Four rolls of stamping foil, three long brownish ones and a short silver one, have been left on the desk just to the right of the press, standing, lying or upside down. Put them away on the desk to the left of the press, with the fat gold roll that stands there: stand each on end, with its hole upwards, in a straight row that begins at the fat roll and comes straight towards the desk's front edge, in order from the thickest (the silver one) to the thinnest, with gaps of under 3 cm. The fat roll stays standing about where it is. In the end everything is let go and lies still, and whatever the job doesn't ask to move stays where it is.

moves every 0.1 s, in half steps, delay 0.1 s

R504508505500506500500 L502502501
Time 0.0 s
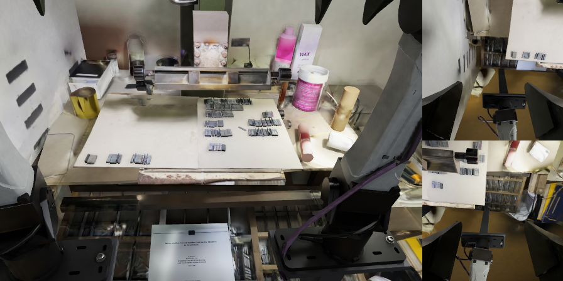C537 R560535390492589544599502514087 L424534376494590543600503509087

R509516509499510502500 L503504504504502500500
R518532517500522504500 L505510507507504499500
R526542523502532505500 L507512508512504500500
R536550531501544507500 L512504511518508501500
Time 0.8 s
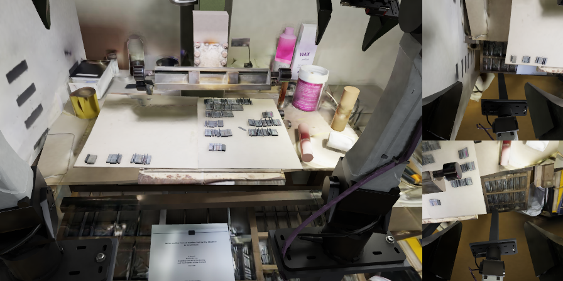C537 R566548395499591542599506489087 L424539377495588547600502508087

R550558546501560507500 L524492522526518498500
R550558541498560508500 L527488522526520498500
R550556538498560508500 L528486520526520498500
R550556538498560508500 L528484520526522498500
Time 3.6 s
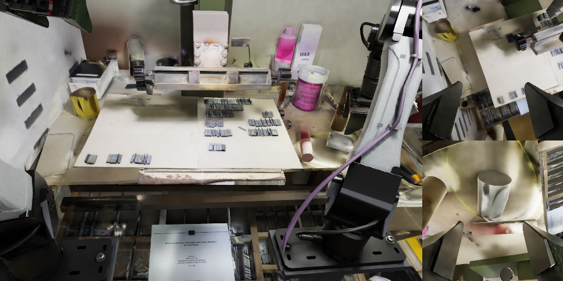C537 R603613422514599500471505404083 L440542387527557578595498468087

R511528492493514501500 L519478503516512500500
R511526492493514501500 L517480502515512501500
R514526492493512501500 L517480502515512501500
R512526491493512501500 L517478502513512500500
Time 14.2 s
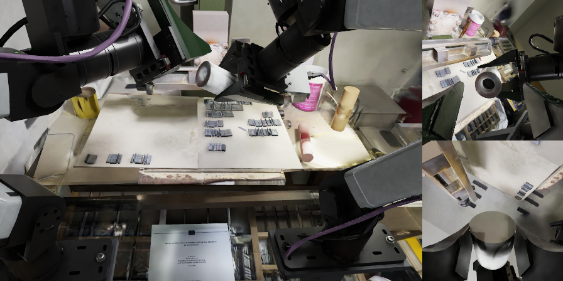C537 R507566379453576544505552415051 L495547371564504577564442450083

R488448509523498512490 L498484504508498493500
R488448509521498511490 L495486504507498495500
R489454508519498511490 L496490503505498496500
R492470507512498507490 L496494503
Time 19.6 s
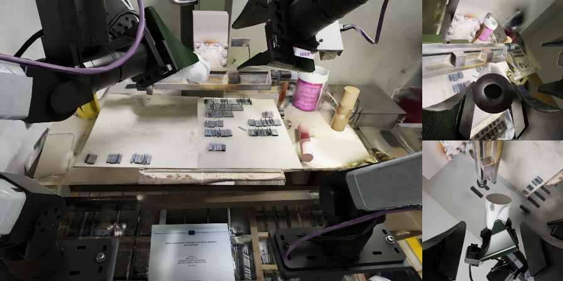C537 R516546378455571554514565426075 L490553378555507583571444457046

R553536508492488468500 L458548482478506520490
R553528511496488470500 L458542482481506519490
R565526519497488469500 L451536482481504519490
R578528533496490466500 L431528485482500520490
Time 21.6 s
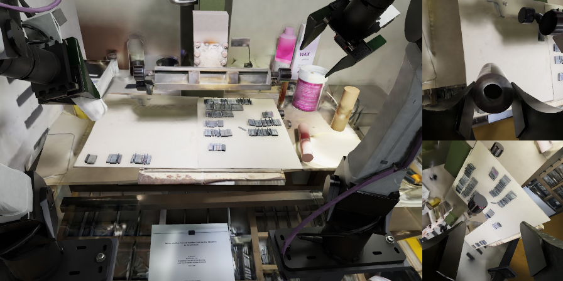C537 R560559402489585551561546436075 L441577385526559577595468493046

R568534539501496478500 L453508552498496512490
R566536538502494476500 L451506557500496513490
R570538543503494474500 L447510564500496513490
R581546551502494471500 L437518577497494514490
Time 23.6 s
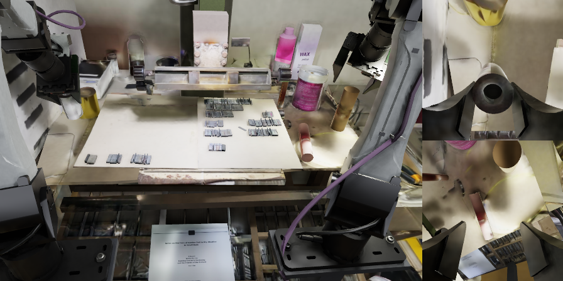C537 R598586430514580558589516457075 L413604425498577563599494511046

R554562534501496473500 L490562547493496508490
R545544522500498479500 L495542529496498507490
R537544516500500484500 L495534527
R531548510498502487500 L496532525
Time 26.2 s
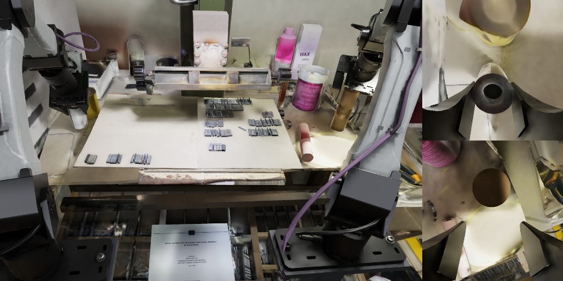C537 R607601438524576561593500462075 L410619435492579560599500513046

R514542537 L494514519
R517542548 L495518518
R522530555505500498500 L498518508
R523522558508500498500 L499518502
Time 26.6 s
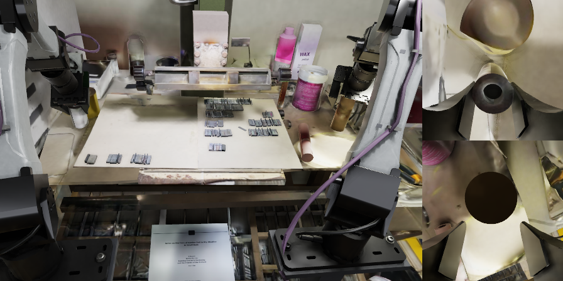C537 R608611441523578558593500462075 L409622439492579561599501513046

R520516554508500498500 L499516497
R518514546508500498500 L501512498
R511504534505500498500 L500506500
R509492525505500498500
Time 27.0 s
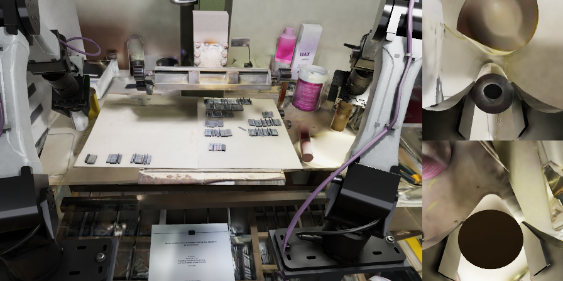C537 R611617446523578559593500462075 L409624439492580560599500513046

R507486520505500498500
R506484519 L501504498
R505486516 L501504498
R505486516 L501504498
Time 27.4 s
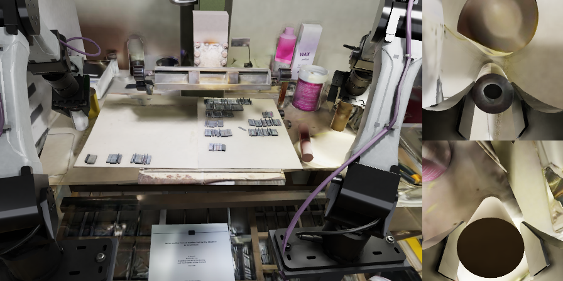C537 R611617447524577559593500462075 L409624439492579560599500513046

R504490514 L501504498
R501496507 L501504498
R499502502500500500460 L501504498497500501534
R496504498499500502460 L501504498497500501534
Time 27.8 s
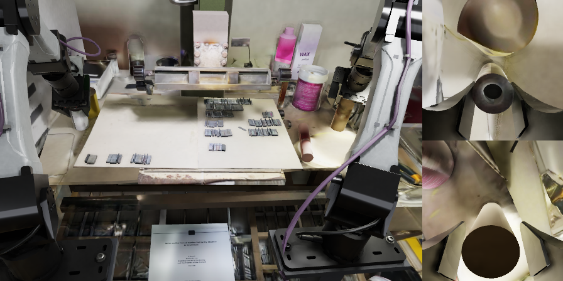C537 R612615449524576561593500462067 L409624439492579561599501513047

R496504498499500502460 L500504496498500499530
R498504499500500500460 L502502496
R498504499500500500460 L502500496
R498504499500500500460 L502500496
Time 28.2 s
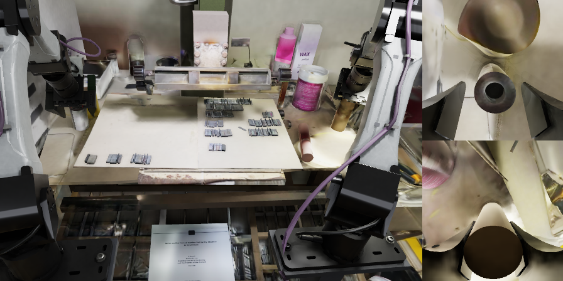C537 R612615449524576561593500462044 L409624440492579560599501513078

R498504499 L502500496
R499488497 L502494492
R499472497 L502486488
R496442495502498508490 L504472480
R494414494506498519490 L504458472
R494410494506498519490 L505456471
R485368490514498528490 L505428462
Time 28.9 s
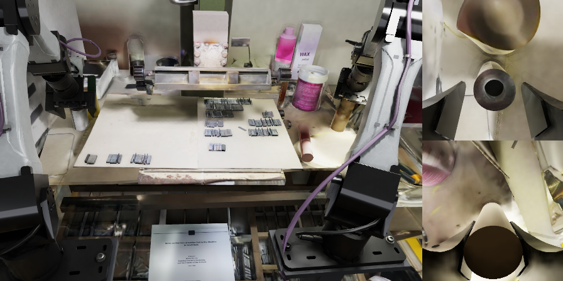C537 R611614448522578559593503462044 L409624438492580560599501513078

R472332485521498537490 L507406454
R471340491522496530490 L506422455
R461328488526496532490 L515410447496498491500
R446330478523494537490 L526406432492498482500
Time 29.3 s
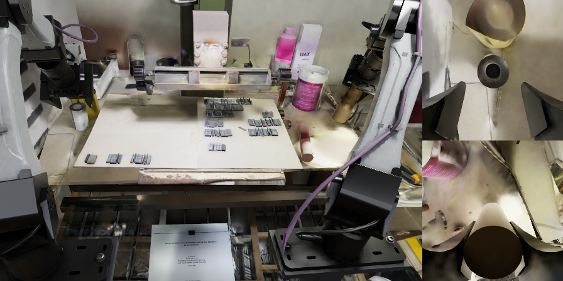C537 R610602446512578562591517461044 L410613436491578562599501513078

R448368474516494534490 L527432433489498483500
R441360466517494536490 L541420429490498472500
R433348459519496540490 L554420418490498465500
R442368464517496532490 L548442424488498468500
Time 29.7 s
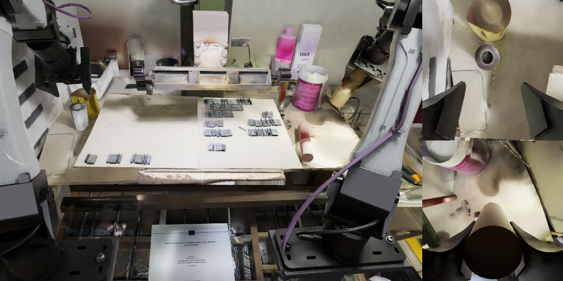C537 R605589443500576565587532463044 L414600431496579561599495514078

R434356457519496536490 L556432419489496462500
R423358449517494539490 L562428415490494456500
R407354433515494547490 L574420401488494448500
R424382443514494537490 L557436420491494459500
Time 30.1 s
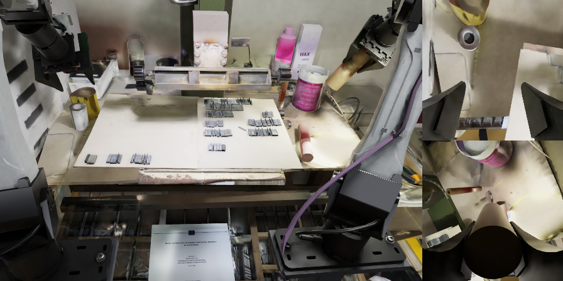C537 R598573439490571570581546465044 L421590423507580560597480516078

R416384436514492542490 L562436420490494456500
R406390430512492545490 L570442413488494450500
R392384418511492551490 L580434403485494444500
R411400433512492541490 L563444423490496456500
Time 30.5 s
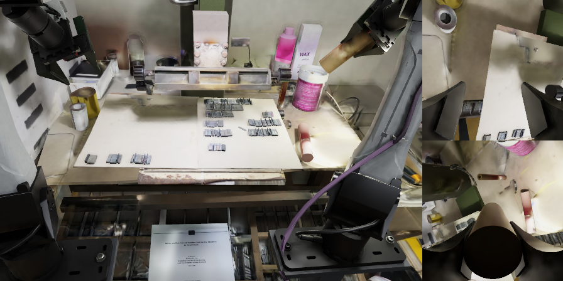C537 R589560432479565573573561468044 L429580416519578559591463519078

R413406439512492536490 L558448431491496459500
R413420441512490536490 L556458430490496460500
R406426435508490539490 L562456424487496457500
R395424434510490540490 L563446425490496456500
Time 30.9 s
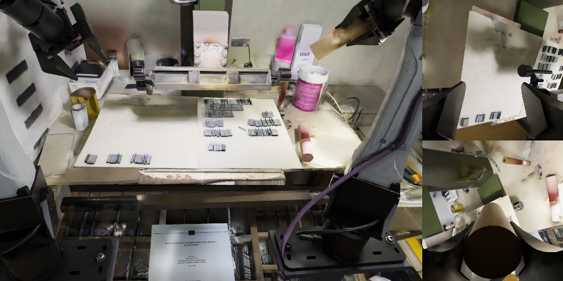C537 R580551425470558575563572470044 L437572410530575559583449522078

R390424434513488539490 L564440428492496457500
R385430435513486539490 L565442426490496456500
R388436442517486536490 L567446427490496456500
R392440443517486536490 L569448428488498455500
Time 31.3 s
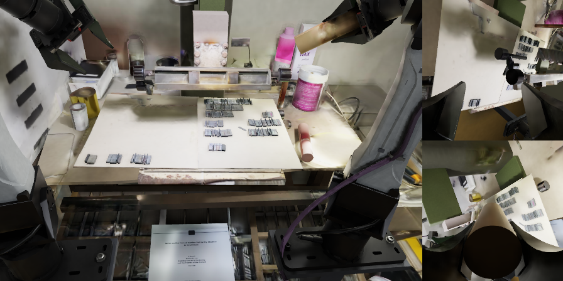C537 R567547417460552575551581471044 L444563404540569560573436525078

R392442443518486535490 L570448429488498455500
R394442444518486535490 L569448433488498455500
R396446444517486532490 L571450432488500455500
R399450443517486532490 L575450434490500456500
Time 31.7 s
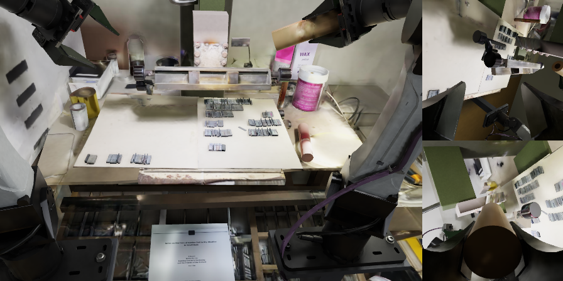C537 R552545410451544575539588473044 L451556398549563561560426529078

R402454442517486532490 L576452436490502456500
R404456443516486534490 L573452442491502454500
R406456442516486534490 L569450449493500455500
R406456442516486534490 L565452456494500456500
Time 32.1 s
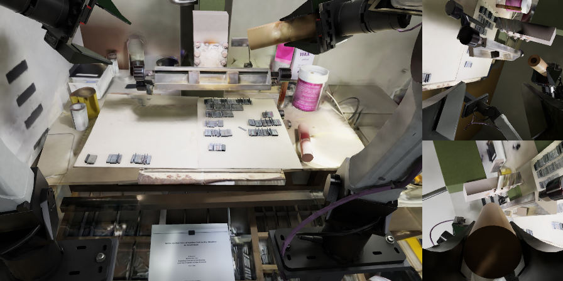C537 R538545403443536573528593476044 L460550391558556559545417534078

R409458441517486532490 L565450460498502458500
R413460441517488532490 L563450464498502458500
R420462445517492532490 L560456469498502458500
R428462452516494529490 L556462473499502461500
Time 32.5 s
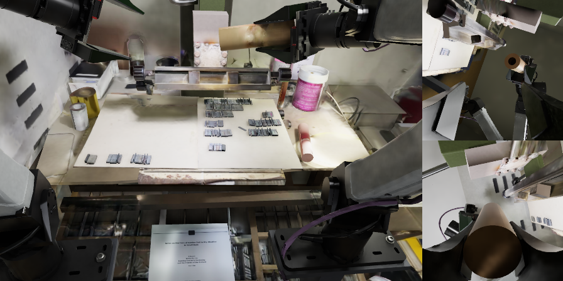C537 R523545394432526569515596478044 L469545387566547558529412537078

R441462459515498526490 L549468477501502464500
R454460468516500525490 L540468481501502469500
R465462472515502522490 L535470482504502475500
R474462477516502520490 L532474483505504482500
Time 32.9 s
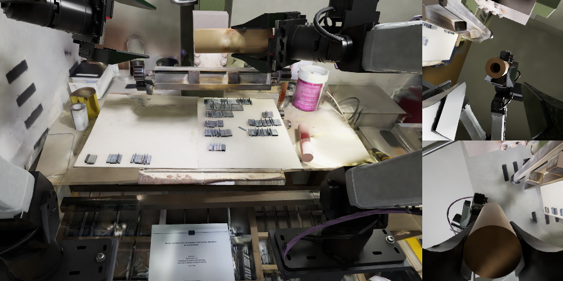C537 R512546388427519566506598479044 L476543386572539558515410541078

R480462478516502516490 L530480482505504487500
R484462480517502514490 L525484484506504489500
R486462479516500513490 L518488485505502491500
R488466480516500513490 L515492485506500494500
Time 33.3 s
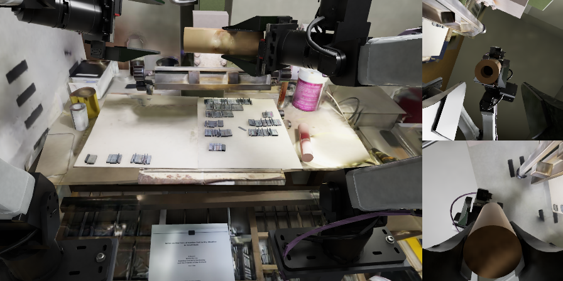C537 R508545386426514566500598479044 L480541386575534557510409541078

R488468480516500513490 L514492487506500494500
R487468477516500513490 L514494487507500495500
R491466479515500510490 L508494489506500497500
R497462485516500509490 L505494487506500497500
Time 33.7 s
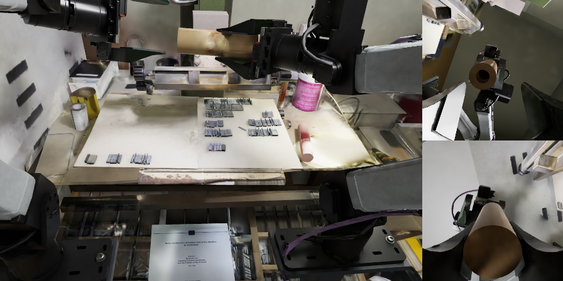C537 R506546384425512565497598479044 L482541385576533557508409541078

R502464488517502507490 L502492488507500499500
R502466488515502506490 L502494488507500499500
R502466488515500506490 L502496488507500499500
R503468486515500506490 L500494487507500499500
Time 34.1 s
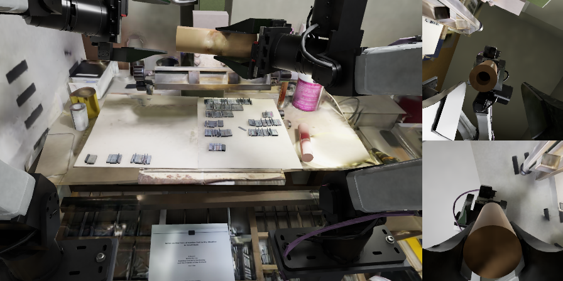C537 R505545384426511566496598480044 L483541385576532557507409541078

R502472488513500505490 L501494489
R500484491507500504490 L501496494
R499496497
hold
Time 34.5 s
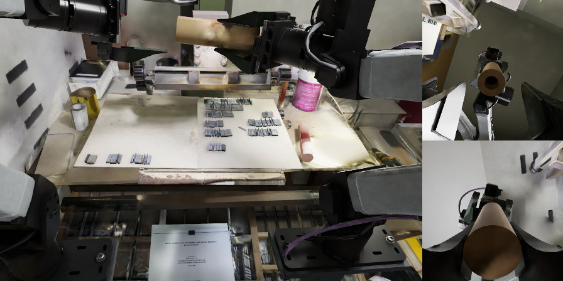C537 R506541383425505566494599486044 L483540384576530558507408538078

R501504503
hold
hold
L515500497
L531500494
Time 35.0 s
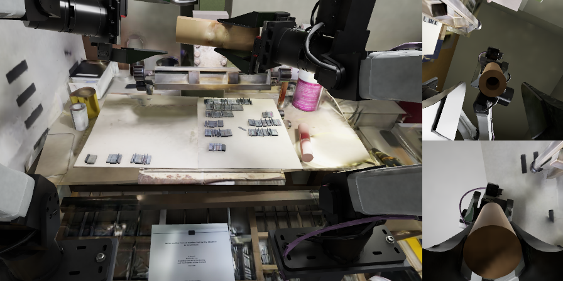C537 R506541383425504566494599486044 L483540384576530558507408538078

L544500494
L544498499
L543498505500494500500
L543498510502492501500
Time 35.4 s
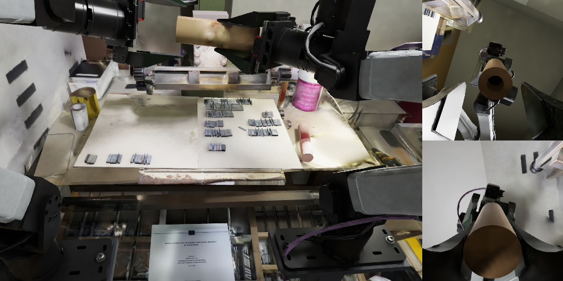C537 R506541383425504566494599486044 L491540381578531555509408539078

L534498512502492501500
L526500514500492500500
L511502517500492500500
L502504517500492500500
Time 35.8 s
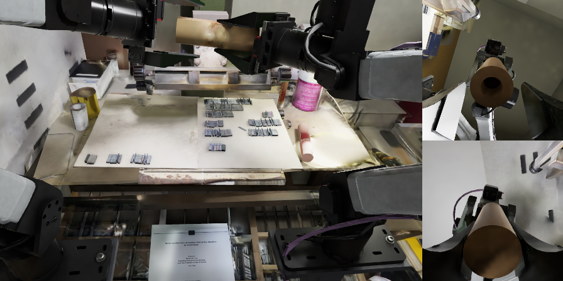C537 R506541383425505566494599486044 L498540381577530556509408538078

L499506515498494499500
L498508512
L500508509
L500508509
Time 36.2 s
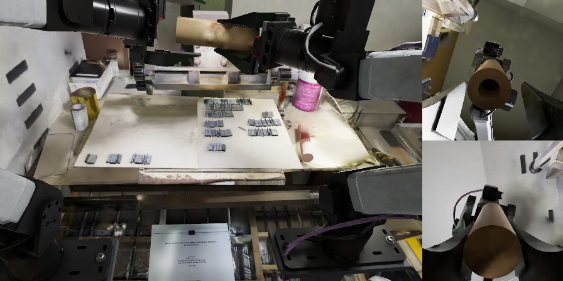C537 R506541383425505566494599486044 L498539382576529558507408537078

L500508509
L499506506
L500504504499500502460
L499500502502500501460
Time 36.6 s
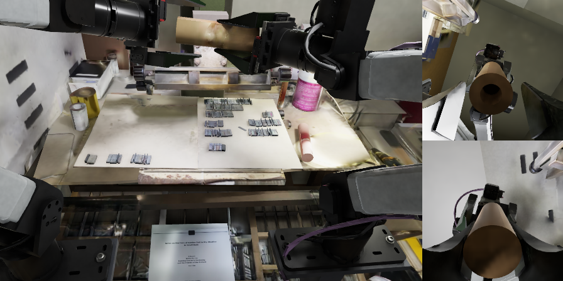C537 R506541383425505566494599486044 L498540382576530558507408538070

L499500502500500500460
L499498502500500500460
L500498500500500500460
L500496500500500500460
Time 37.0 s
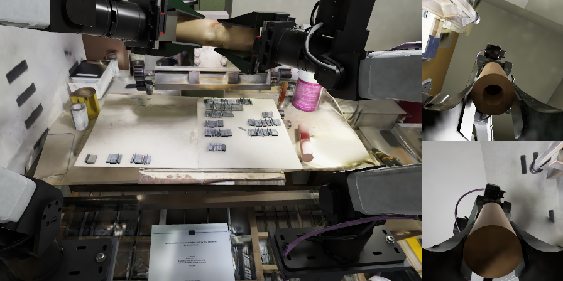C537 R506541383426505567493599486044 L498541383576530558507408539043

R499500497501498498527
R499500497501498498527
R499500497500498500525
L500496500
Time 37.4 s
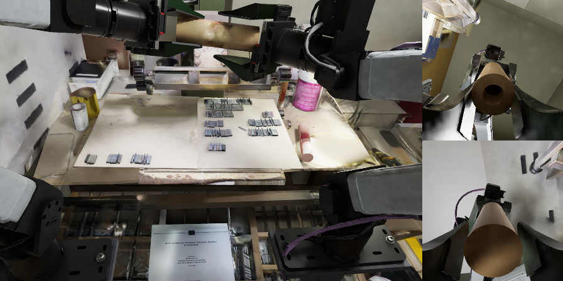C537 R506541383426505567493599486068 L498541383576531558507408539043

L501496498
L501496498
L501496498
R515500485 L498496499
R530498471 L498496499
R547500455498498495500 L490492501503498504490
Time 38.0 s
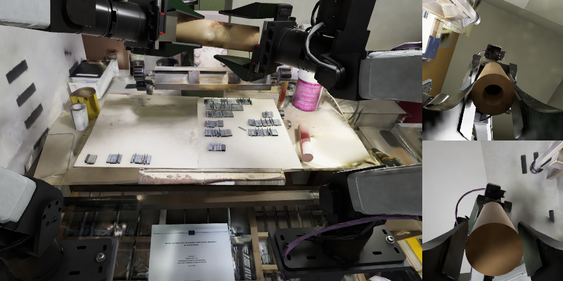C537 R507540383426504567493599487069 L498541383576531558507408539043

R555512441494496490500 L485490503505498507490
R550530454486494476500 L462490502508496518490
R541538470481490464500 L440488506511494526490
R541540488479488459500 L421494498513496534490
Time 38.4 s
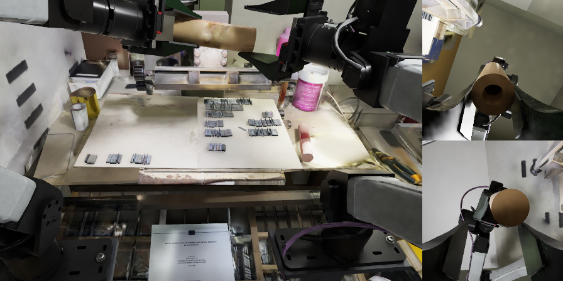C537 R517537377429505570498600491070 L495541384573534559511408539043

R546548500479488459500 L415504485513498539490
R539556499478488465500 L428514474510504535490
R544558499479486468500 L432524465508508536490
R552550501483486468500 L433528464507510538490
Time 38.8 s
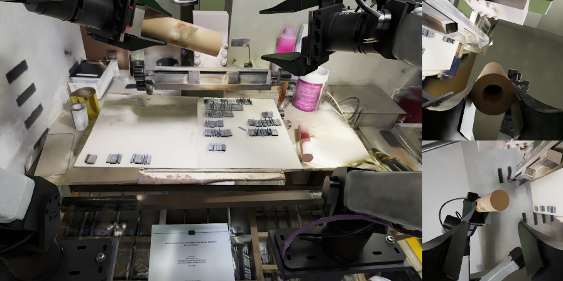C537 R526540381432523570518597484070 L481542385562543566524410535043

R553542504487488470500 L438524464506512535490
R553542504488486473500 L436524463506512535490
R554544502486484472500 L436526463505514537490
R555536503489486474500 L438526464506512535490
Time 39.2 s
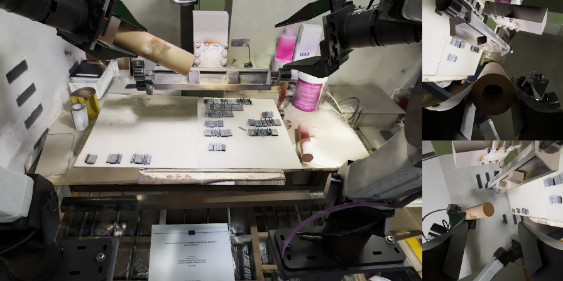C537 R537546387437539567534592478070 L469548383553553567540415535043

R557536504488486475496 L437526466505514537490
R560542503487488474495 L435528469503514536490
R562542504487490474500 L437526473503512536490
R561546506485490474500 L435530481501512537490
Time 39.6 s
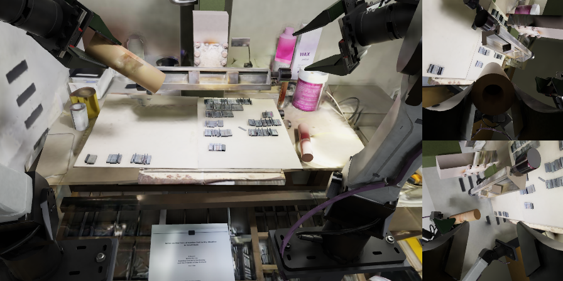C537 R548550392440549564547585478066 L457552381543560567556423533043

R562548507483490473500 L432536486498510538490
R560548507482490474500 L430534491496508537490
R558558507482492474500 L428534502498508538490
R555564507482490474500 L428532511498508538490
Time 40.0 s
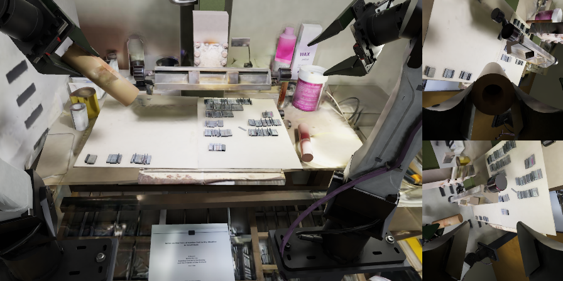C537 R559556398447559561560577478066 L446557380533567567569434531043

R549564506481492476500 L431530515498508538490
R545570509479492475500 L428530527500506538490
R541574509480492473500 L427528538501506539490
R537576511482490474500 L426526548503504540490
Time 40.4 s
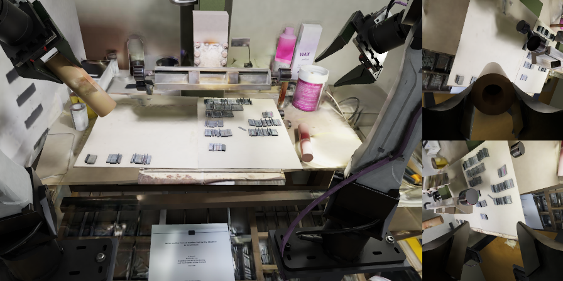C537 R567565401453569555571566476066 L436563383523573564579448531043

R533580515485490474500 L425526559508504541490
R526582519485488474500 L424526568509504541490
R523582520486488472500 L424528573509504541490
R517562511488492480500 L443514558510504533490
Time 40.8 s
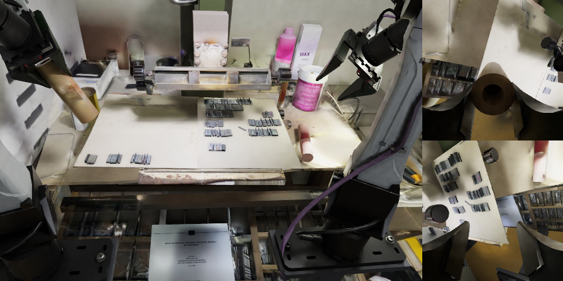C537 R572577405461578549580555476066 L427570390512577562587462531043

R515564510488494480500 L450516559508504532490
R515570510489492478500 L453522565510504533490
R512588511486492476500 L452536576508504536490
R509576500485494482500 L466526559507504529490
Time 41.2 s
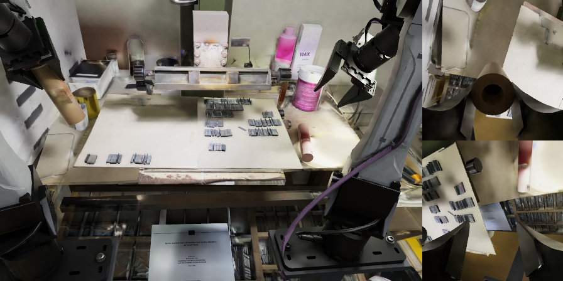C537 R575585409469583546586545478066 L419576397502578562591473531043

R506580497483494481500 L468530558506504526490
R506586497483494481500 L471536562508504527490
R505600498480492478500 L473554570505504528490
R501584489482492483500 L479542555505504523490
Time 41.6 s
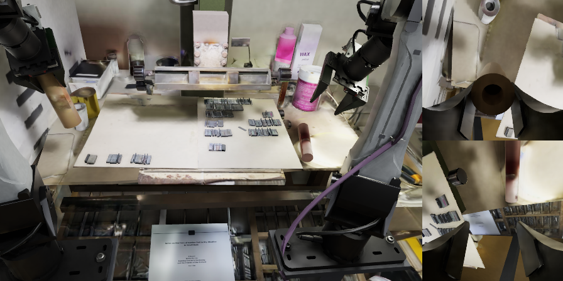C537 R576594413476587543591535480066 L416583405495578562594483530043

R504584489483494481500 L478542552506504522490
R503580490484494480500 L477542551506504522490
R500588491483494481500 L479554550504504523490
R499586486480494482500 L485554544502504522490
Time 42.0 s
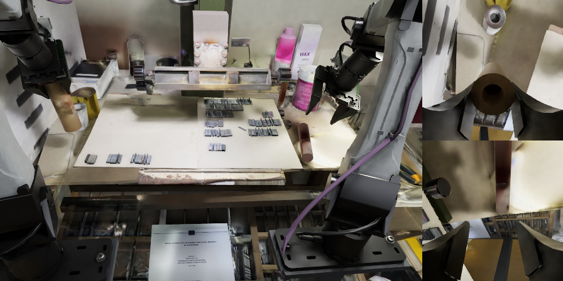C537 R577604416483590540595526482066 L414592411490578562596490528043

R502564480483496489500 L489528533505504516490
R503554479485496490500 L486518529506502515490
R501550478486498492500 L487518527507502513490
R496554475485498494500 L489526524503502511490
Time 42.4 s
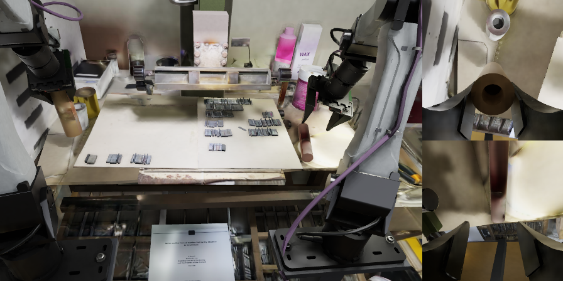C537 R577610418487592538596520483066 L412597415486577562596495527043

R493554471484498496500 L493528521501502510490
R494550469484498496500 L494522519502502508490
R494548469484498496500 L494518519504502509490
R494548469483498498500 L494516519504504509490
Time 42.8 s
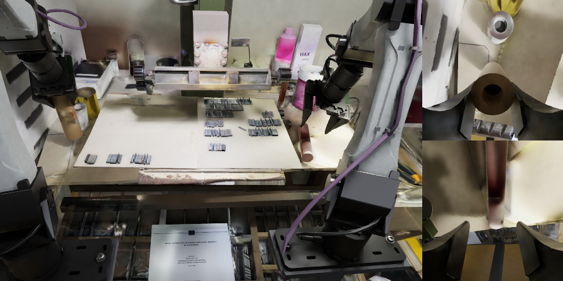C537 R577614418490592538597518484066 L412601417485577562596497527043

R492548468483498498500 L494518519502504508490
R493546467485498499500 L496518516501504507490
R493538467485498499500 L497512514501502507490
R494534465484498500500 L497504514503502506490
